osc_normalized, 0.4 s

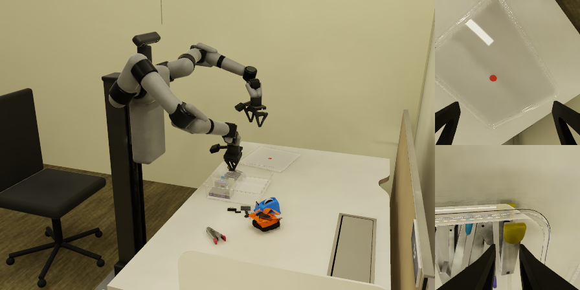R 332 165 44, -6 22 -97, -4 97 22, 23. L 362 413 196, 0 0 -100, -71 70 0, 89. Camera 943 -1638 850, -34 88 -34, 93 36 0

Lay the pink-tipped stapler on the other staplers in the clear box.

[-0.011, -0.001, 0.276, -0.003, 0.001, -0.002, 0.50, 0.000, 0.000, 0.000, 0.000, 0.000, 0.000, -0.98]
